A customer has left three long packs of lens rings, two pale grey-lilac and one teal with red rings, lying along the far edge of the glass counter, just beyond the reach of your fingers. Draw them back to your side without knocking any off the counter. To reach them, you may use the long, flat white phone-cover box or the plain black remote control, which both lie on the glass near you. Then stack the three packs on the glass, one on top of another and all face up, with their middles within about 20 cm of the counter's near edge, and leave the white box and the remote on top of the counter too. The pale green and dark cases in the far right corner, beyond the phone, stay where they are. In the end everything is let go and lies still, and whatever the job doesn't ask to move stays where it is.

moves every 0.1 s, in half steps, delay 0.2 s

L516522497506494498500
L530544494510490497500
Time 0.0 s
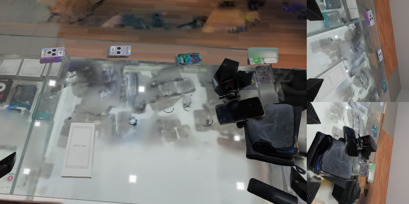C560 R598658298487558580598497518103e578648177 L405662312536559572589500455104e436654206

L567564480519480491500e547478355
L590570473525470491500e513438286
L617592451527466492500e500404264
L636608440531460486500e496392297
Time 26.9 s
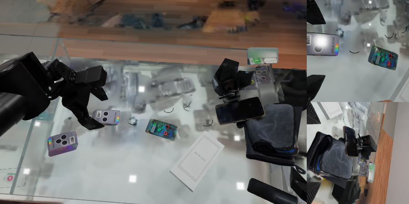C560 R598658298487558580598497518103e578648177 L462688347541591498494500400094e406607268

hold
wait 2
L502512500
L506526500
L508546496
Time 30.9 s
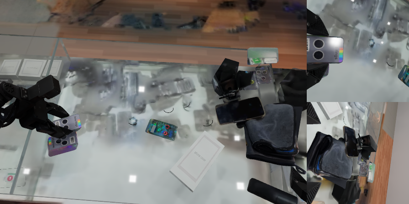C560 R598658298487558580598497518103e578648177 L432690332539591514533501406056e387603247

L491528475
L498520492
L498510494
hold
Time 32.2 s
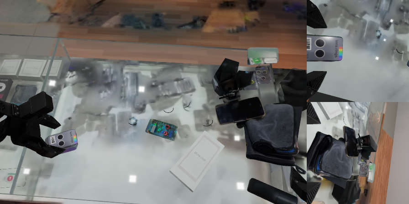C560 R598658298487558580598497518103e578648177 L430688325538592513533500406083e383600241

L579472519502520500500
L619496517500528498500
L633504518500530498500
L643508519500532498500e568558568
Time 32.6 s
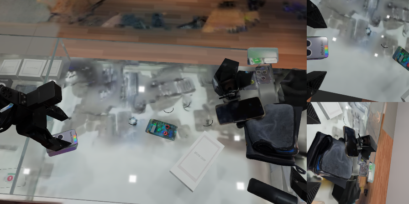C560 R598658298487558580598497518103e578648177 L443681327539592509521500402083e386602247

L641508520500532498500e576556569
L645510519500530496505
L641512516500532498505
L641508518500532498506
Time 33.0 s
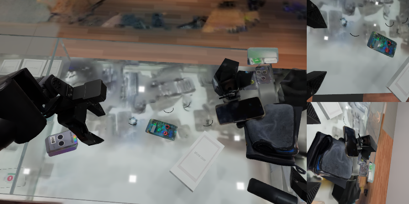C560 R598658298487558580598497518103e578648177 L474684331540592499497500400085e403611262

L641508520500532498500
L631510520500528500500e611520553
L619510517500526500500e614516543
L594508510500520498500
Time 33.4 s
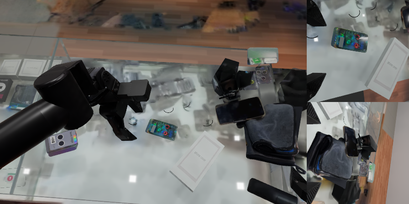C560 R598658298487558580598497518103e578648177 L496686334539592491478500403089e418614272

L564508508500514500500
L528504506
L510500503
hold
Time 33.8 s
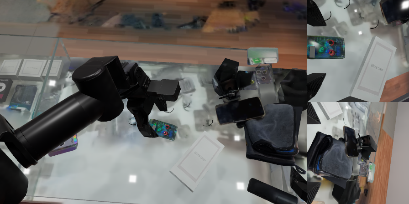C560 R598658298487558580598497518103e578648177 L510688335539591487467500405089e432616277

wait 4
L504512500
L506526500
L508544498
L510556499
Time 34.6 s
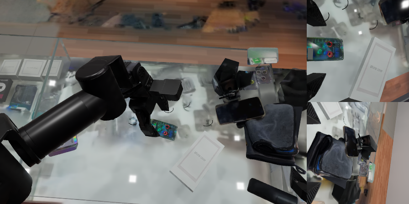C560 R598658298487558580598497518103e578648177 L510690336538591487467500405089e434616277

L506548496
L504534494
L502516498500498500460
L502508498500498500460
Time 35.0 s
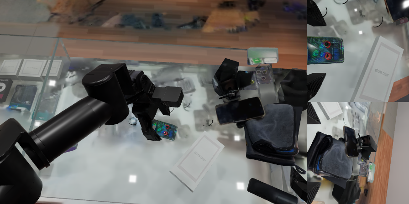C560 R598658298487558580598497518103e578648177 L511698336538591487467500405089e438618277

L502502498500500500460
L502500498500500500460
L502500498500500500460
L502500498500500498460
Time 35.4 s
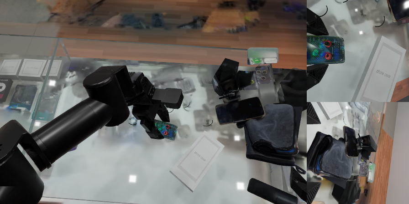C560 R598658298487558580598497518103e578648177 L511699336538592487468500405058e438619276

L500500498500500498460
L500480498
L502460498
L494434504500498500490
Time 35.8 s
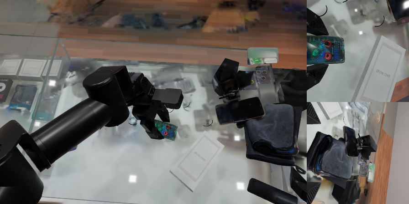C560 R598658298487558580598497518103e578648177 L511698336538591487468500405058e437618277

L482420507500496500490
L441444513502484498490
L405476514502476498490e422510467
L367502514500468500490e411518453
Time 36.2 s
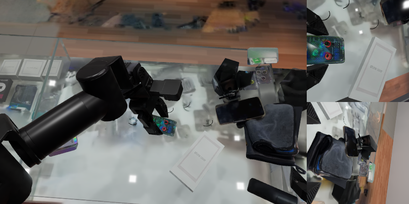C560 R598658298487558580598497518103e578648177 L507686337539591489472500404058e429616275

L359508510498464500490
L351508511498464500490
L349504511500464500490
L349504511500464500490
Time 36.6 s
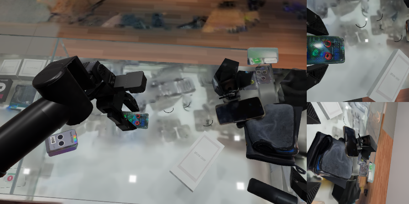C560 R598658298487558580598497518103e578648177 L481686340541591498495500400058e413617267

L349504511500464500490e439502444
L357502512500464500490e453502449
L367502506498466500490
L402502504498476500490
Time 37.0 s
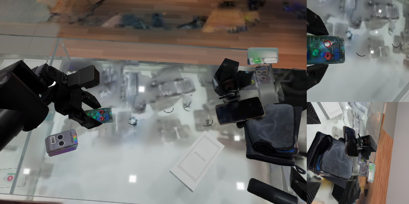C560 R598658298487558580598497518103e578648177 L449686343540591510523500403058e400616257

L428500506500484502490
L468500502500492500490
L488500499
hold
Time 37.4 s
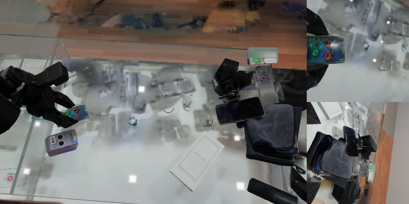C560 R598658298487558580598497518103e578648177 L437686344538591513532500405058e396615253

hold
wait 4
L495504486
L490510471
L476514440
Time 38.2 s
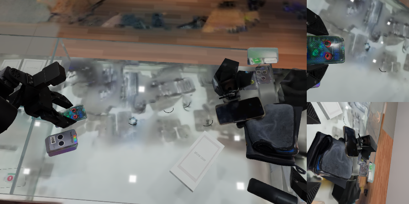C560 R598658298487558580598497518103e578648177 L437686343539591514532500405058e394614251

L469514418
L463514418
L468514426498502502490
L481518455
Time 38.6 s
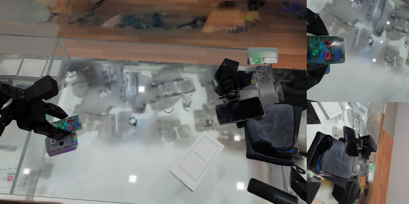C560 R598658298487558580598497518103e578648177 L432687331539591514533501405058e388611242

L487524477
L498518494
L498508498e504512498
hold
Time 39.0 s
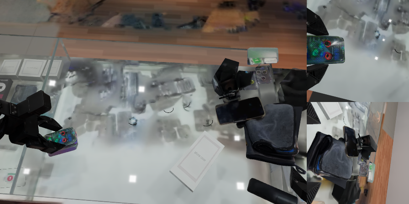C560 R598658298487558580598497518103e578648177 L429690325539591513532500405058e384609237

hold
hold
hold
hold
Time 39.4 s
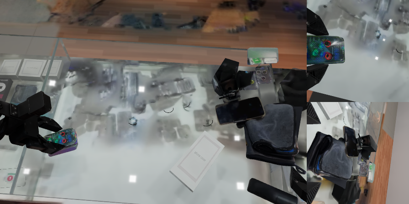C560 R598658298487558580598497518103e578648177 L430690325539591513532500405058e384610236

L500500500500500500528
L500500500500500500528
L500480500500500500526
L500458500500500500512
L484426499
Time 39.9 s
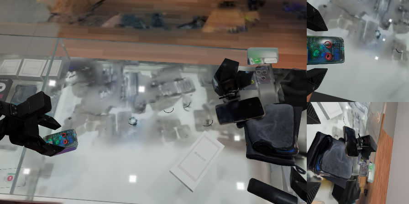C560 R598658298487558580598497518103e578648177 L430689324539591513532499405084e383608236

L468408494
L427412484
L401426472
L403450472
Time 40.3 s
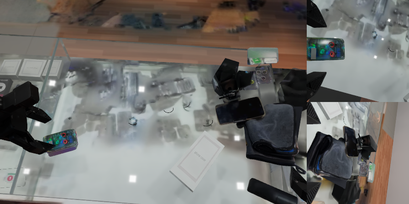C560 R598658298487558580598497518103e578648177 L425674323541590513531500405085e380599233

L427464480498498506500
L465484488
L486494497
hold
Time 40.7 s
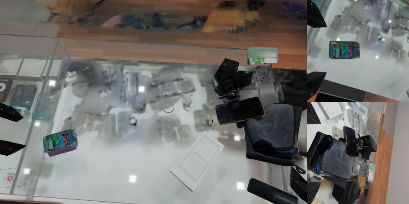C560 R598658298487558580598497518103e578648177 L411665319539591513532500405085e376586228

hold
hold
hold
hold
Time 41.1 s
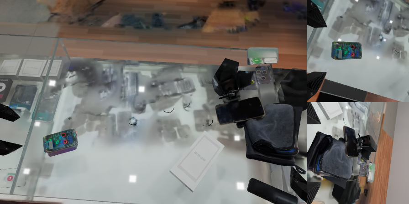C560 R598658298487558580598497518103e578648177 L411666319538591513532500405085e376586228

hold
hold
hold
hold
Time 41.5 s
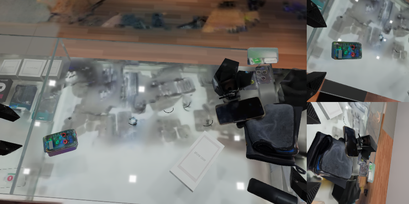C560 R598658298487558580598497518103e578648177 L411666319539591513532500405085e376586228

hold
hold
hold
hold
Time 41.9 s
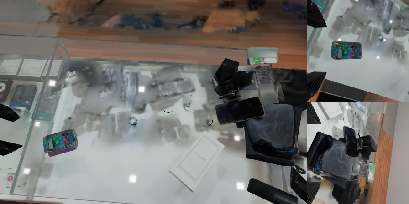C560 R598658298487558580598497518103e578648177 L411666319539591513532500405085e376586228

done
